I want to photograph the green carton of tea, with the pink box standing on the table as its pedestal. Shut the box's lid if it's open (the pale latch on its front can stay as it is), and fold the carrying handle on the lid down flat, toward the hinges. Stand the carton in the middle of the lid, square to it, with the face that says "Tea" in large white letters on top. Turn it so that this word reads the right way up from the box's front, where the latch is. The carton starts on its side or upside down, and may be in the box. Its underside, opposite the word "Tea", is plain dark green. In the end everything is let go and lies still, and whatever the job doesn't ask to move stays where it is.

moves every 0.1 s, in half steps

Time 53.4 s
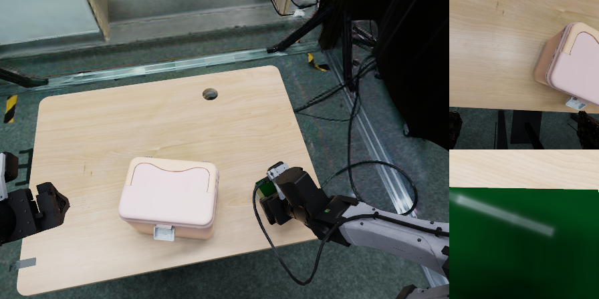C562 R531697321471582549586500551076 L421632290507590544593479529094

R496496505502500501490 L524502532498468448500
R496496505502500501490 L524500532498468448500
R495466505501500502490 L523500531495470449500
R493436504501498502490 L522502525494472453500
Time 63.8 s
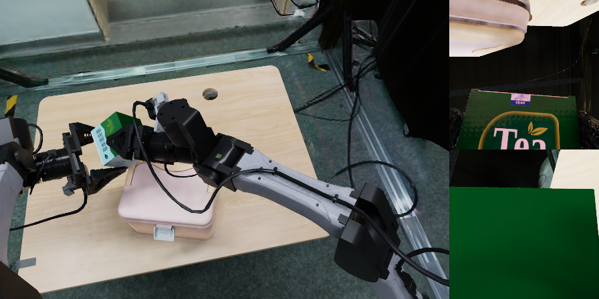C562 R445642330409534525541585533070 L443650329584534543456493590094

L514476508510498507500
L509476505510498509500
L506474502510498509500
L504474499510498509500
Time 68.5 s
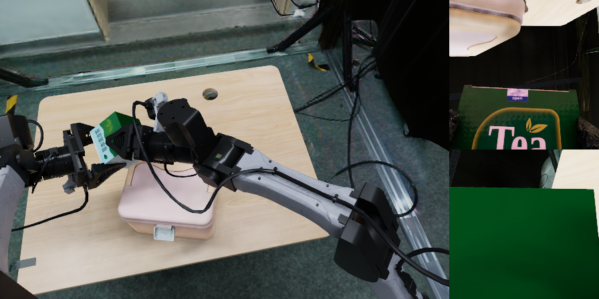C562 R444642330409533524540585533070 L444649329582536545455490589077

L504492501
L503492503
L503492503
L503492503
L503492503
L503492503
L503492503
L503492503
L504492501
L504492501
L504492501
L504492501
L504492501
L504492501
L502492501
L502492501
R500502500501500498524 L502492501
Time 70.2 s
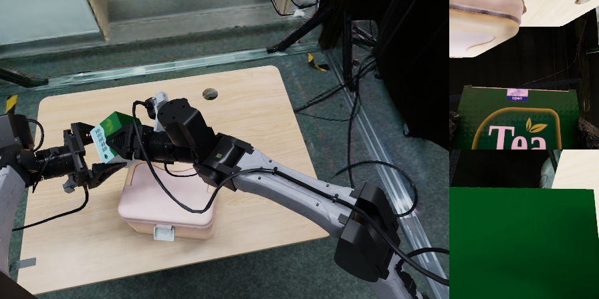C562 R444642330409534525541585533074 L444648330581536546455489589077

R500502500501500498525 L502492501
R500500500500500500515 L501494498
R498496499 L488504497495498496500
R498496499 L488506497493498494500
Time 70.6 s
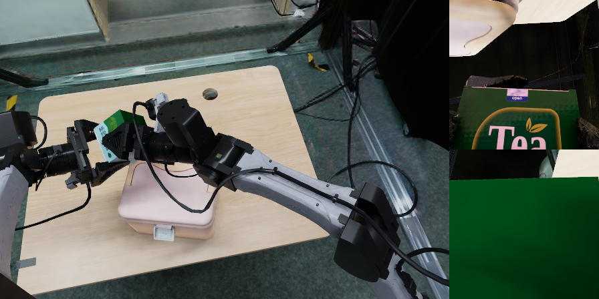C562 R445643330409535524541585532093 L446647330582536545457484589077

R498496499 L487506496493498494500
R525486492 L488506497493498494500
R554476486 L488506497493498494500
R556476484 L488506497491498493500
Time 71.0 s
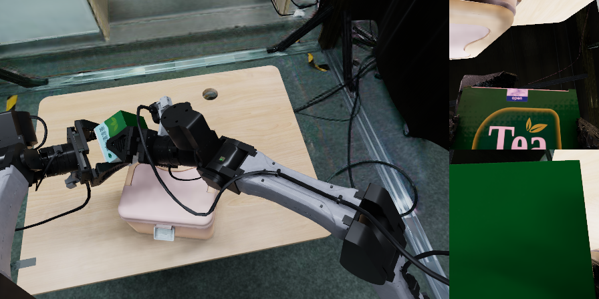C562 R448644328410536524543585531093 L446647330582536545458482589077

R569456484505498504500 L488504497490498491500
R575446483507498506500 L484504498490496491500
R570448488507498506500 L484504498490496491500
R578440495509498505500 L484504498490496491500
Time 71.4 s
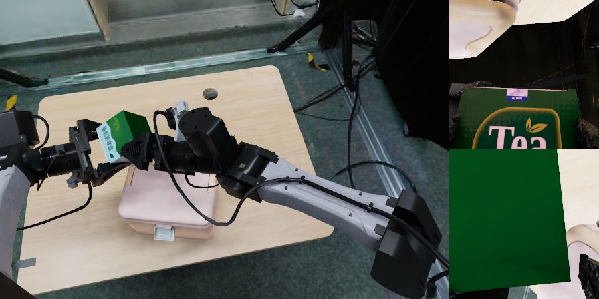C562 R456642324411538524544585530093 L447647330582536545459482589077

R582436498509498505500 L484504498490496491500
R581438491510496503500 L484504498490496491500
R589436487512498501500 L492500498496498501500
R594440484513498497500 L505500497501502511500
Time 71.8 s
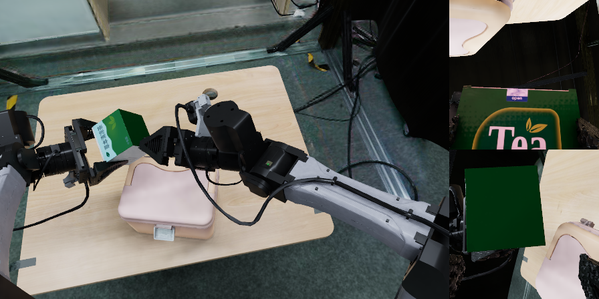C562 R467636324412538527545584530093 L445646330581535546458482589077

R595446479512496495500 L519500497507508521500
R596446475512496493500 L522502494511510528500
R599452473512496493500 L529500493514512533500
R600462470511494491500 L527502491515510535500
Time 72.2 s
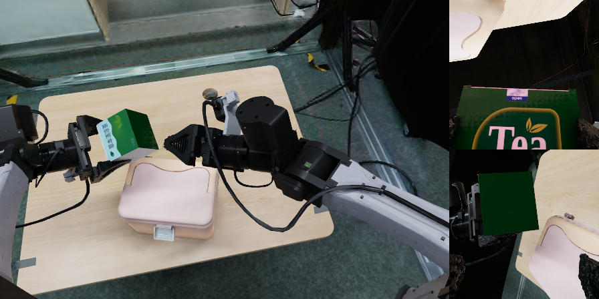C562 R481630321414541530549581531093 L448644330581539544464473589077

R599470465511494491500 L524500490517510538500
R598476461509494490500 L519498491518510540500
R597480458509494490500 L517498492518510538500
R595484456509494490500 L515502492520512539500
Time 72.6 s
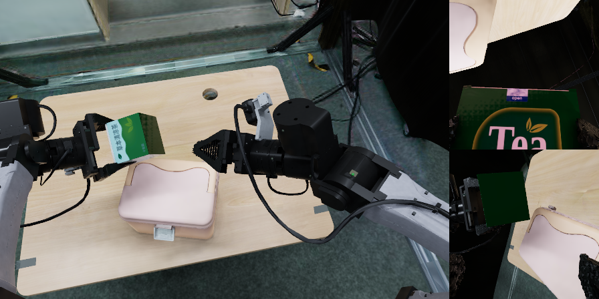C562 R493627317416544532553578532093 L451643329578545544473462588077

R596488454509494490500 L515504490518512540500
R594494451509494490500 L515504492520512541500
R566496464506492493500 L517504492523514544500
R538496475505492497500 L517504490526516549500
